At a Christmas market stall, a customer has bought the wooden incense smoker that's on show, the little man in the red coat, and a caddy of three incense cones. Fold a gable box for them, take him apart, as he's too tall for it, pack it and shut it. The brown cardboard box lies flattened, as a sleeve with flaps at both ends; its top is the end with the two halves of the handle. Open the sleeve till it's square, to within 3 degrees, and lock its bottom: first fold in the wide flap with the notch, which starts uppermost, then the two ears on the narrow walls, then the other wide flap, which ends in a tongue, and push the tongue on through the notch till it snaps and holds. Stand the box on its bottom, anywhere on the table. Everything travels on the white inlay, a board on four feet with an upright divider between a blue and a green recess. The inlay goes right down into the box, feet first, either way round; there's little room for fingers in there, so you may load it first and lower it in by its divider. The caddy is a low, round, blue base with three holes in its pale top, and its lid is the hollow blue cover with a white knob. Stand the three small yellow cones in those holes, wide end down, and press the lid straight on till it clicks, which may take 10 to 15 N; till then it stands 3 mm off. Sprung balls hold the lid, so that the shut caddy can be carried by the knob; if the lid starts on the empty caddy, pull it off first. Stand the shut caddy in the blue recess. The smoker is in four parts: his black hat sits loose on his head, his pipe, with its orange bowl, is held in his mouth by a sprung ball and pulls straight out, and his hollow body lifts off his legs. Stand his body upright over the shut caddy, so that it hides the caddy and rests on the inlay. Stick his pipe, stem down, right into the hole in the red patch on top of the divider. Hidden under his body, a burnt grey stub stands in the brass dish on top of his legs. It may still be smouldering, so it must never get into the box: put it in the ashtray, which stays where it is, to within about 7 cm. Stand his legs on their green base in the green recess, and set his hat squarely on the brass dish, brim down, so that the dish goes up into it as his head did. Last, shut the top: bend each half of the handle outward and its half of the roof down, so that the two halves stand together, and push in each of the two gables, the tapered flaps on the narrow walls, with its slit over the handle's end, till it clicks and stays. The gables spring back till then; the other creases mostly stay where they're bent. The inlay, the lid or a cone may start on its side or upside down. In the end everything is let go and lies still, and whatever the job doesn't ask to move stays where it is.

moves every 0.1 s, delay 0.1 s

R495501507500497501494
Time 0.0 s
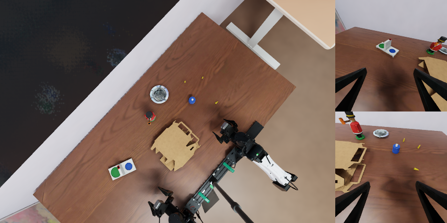C582 R571808275439556557565494576095 L479797180424536554554488583094

R489502514500495501493
R485506516499491500489
R482510512497487499493
R482510510497486500491
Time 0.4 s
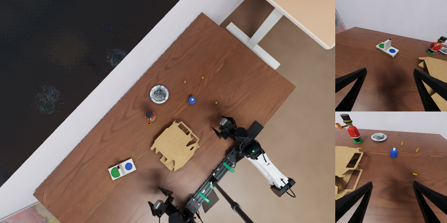C582 R568808282438553558565494576084 L479797180424536554554488583094

R481508509498485500493
R482508509498486501490
R482507511498487501493
R482505512498487501491
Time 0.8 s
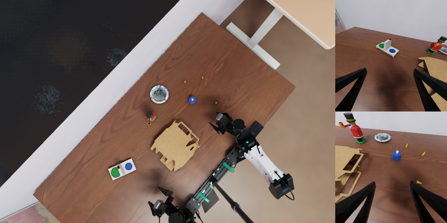C582 R563810287432554550557496582071 L479797180424536554554488583094

R481502514499488502494
R479494519501487504489
R477488523503487505492
R476489526503487505488
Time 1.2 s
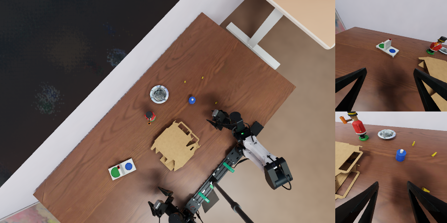C582 R559815292428557540549501587058 L479797180424536554554488583094

R475491527503486505491
R473490531503485505487
R472491532504485506491
R478490524505488505500
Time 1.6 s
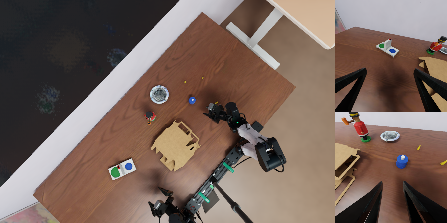C582 R552817300422556530538504592041 L479797180424536554554488583094

R481491520504489505500
R483491520503490505500
R483492522503490505500
R485492519503491504500
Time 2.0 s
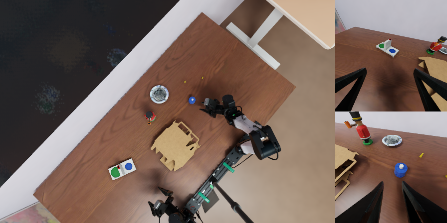C582 R547817306418553523529504596039 L479797180424536554554488583094

R487493515503492504500
R489493513502493503500
R491494512502494503500
R492494513502495503500
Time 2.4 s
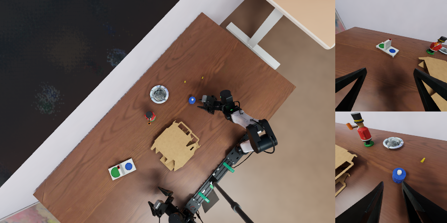C582 R544817309416552518523504597039 L479797180424536554554488583094

R492494513502495503500
R492495513502495503500
R493494511502496503500
R495494508502497503500
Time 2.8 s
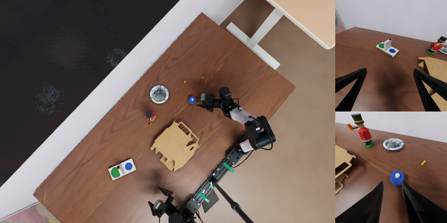C582 R542817312415551515520504598039 L479797180424536554554488583094

R496494506502498502500
R497494506501498502500
R497495507
R497494507502499502500
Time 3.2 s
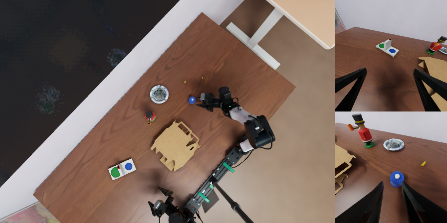C582 R541817312415550514519504598039 L479797180424536554554488583094

R498495505
R499497503
R499497503
R499499502
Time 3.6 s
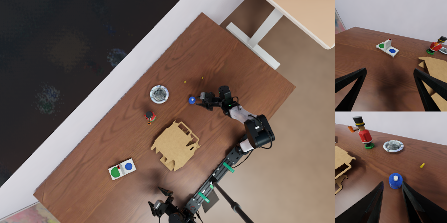C582 R541816313414549514518504598039 L479797180424536554554488583094

hold
hold
hold
hold
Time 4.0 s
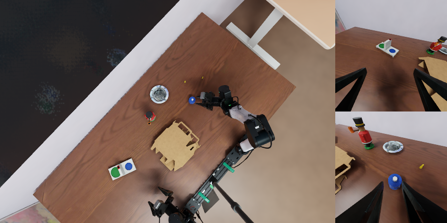C582 R541816314414549514518503598039 L479797180424536554554488583094

R495506502500500500493
R491511504500500500493
R489515504
R492510502
R492508502
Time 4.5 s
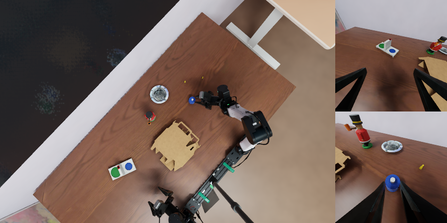C582 R539819315413548514517502599032 L479797180424536554554488583094

R492506503
R492508502
R493509502
R493509503
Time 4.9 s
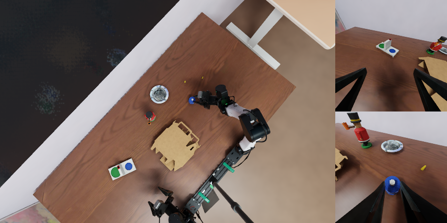C582 R537821316413547514517502599032 L479797180424536554554488583094

R493509503
R494507502
R496505501498502499489
R497503500498502499489
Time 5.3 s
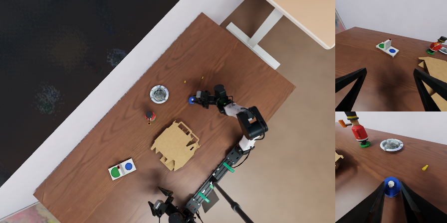C582 R536823317413548514517502599030 L479797180424536554554488583094

R497503500499501499495
R497503500
R497502500
R498501500
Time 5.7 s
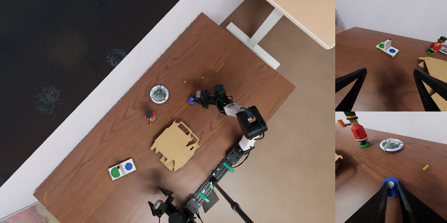C582 R535823317413548514517503599022 L479797180424536554554488583094

R499501500499501499485
R500501500499501499485
R500500500500501499495
hold
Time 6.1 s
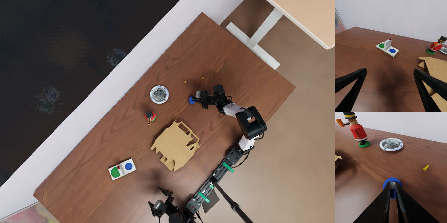C582 R535823317414548514518503598012 L479797180424536554554488583094

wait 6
R501497499 L501500505500503500500
R501494499 L503500511501505501500
R501489500501500501490 L506499524501512501500
R501484501502500502490 L510501536501518501500
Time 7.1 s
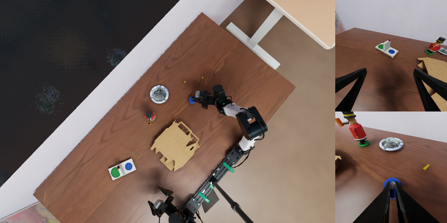C582 R535823317414550514518503598012 L479796182425534556556488582094

R500481501503499503490 L513504542500522501500
R499477501504499504490 L517507545500525501500
R499481501504499504490 L514507532499519501500
R497483496503497503490 L515507531498519500494
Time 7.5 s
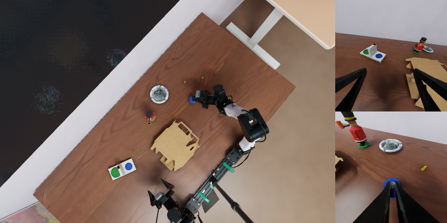C582 R535820317415550516519502598012 L481794194437530571571487569094

R494484491502494503490 L516503535500520502494
R487478481502489503490 L517503539500522502495
R481470474503484503490 L518506538499522501500
R482469480505485505490 L515505526499516501500
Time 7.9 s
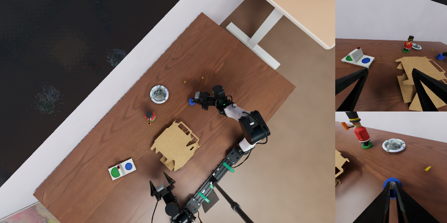C582 R534819313415552510516506599012 L484795206450528582583488555088

R479463480507483507490 L514501524500515501500
R479464475505481506490 L513494526502516503500
R478464472505480506490 L512493528502516503500
R476460472506479508490 L513491531502517503495
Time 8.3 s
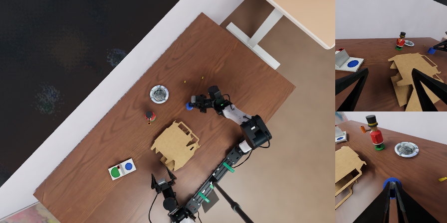C582 R529814305416554497502508600012 L487798213462530588589487543087

R476459471505479508490 L512485535504518505495
R477461471505480508490 L511484534505518505500
R476460471505480509490 L512486535504519505500
R476459470504479509490 L514487537504521505500
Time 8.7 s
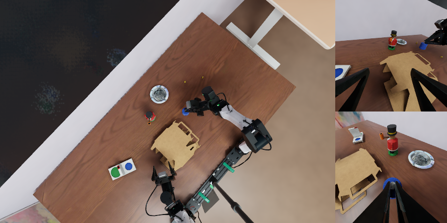C582 R522807295418554482484508598012 L489799221475529592595488529083

R478461471504480509490 L514486536505521505500
R477460471504480510490 L515487537505522505495
R478461469503479509490 L517487539505523505495
R478462471503480509490 L516487538505522505500
